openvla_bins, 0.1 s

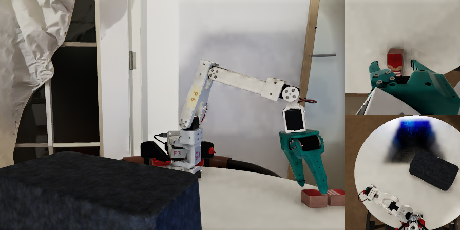R 232 115 439, 16 99 3, -9 -1 100, 50. Camera 201, 0 -99 -12

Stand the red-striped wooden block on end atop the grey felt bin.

128 132 128 130 128 131 98
